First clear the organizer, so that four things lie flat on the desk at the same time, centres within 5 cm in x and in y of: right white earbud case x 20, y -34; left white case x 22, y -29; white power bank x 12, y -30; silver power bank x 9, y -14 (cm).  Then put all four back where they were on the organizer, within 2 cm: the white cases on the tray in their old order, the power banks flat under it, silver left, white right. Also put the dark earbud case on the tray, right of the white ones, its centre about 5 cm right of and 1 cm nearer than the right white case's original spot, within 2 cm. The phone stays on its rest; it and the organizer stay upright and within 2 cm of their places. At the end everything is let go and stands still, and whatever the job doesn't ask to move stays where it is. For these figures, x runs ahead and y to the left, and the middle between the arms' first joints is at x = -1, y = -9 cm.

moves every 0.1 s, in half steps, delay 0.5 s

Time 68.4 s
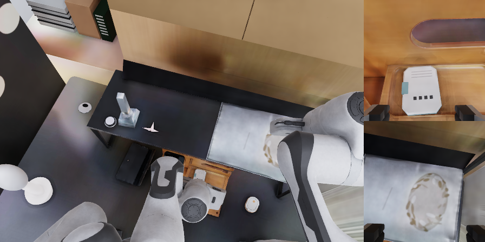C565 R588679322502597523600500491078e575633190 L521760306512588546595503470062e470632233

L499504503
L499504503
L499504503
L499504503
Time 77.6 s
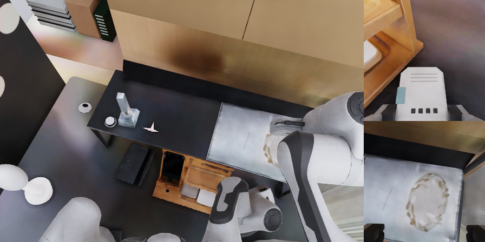C565 R588679322502597523600500491078e575633190 L561781300484589543593500536043e495660230

hold
hold
L498480501
L498462501
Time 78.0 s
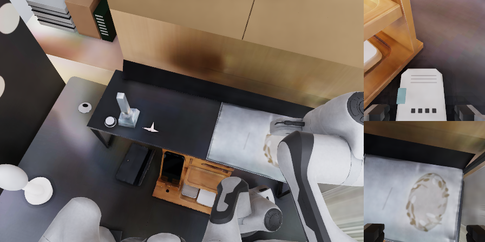C565 R588679322502597523600500491078e575633190 L561781300483589543593500536061e495660229

L495446489496500498500
L492434472491500496500
L468446449479504492516
L438462433468506490516
L428476439469506492511
L413486441471518492500
L404490445476532492500
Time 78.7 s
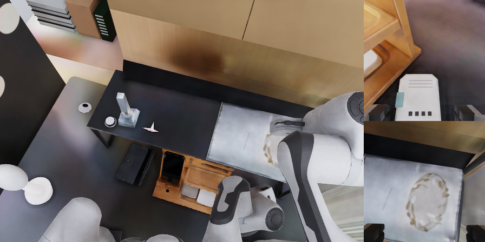C565 R588679322502597523600500491078e575633190 L562778300484588544594500535061e494658229

L422490455480528491500
L413490453483534492500
L412486451487542491500
L405484447490550492500
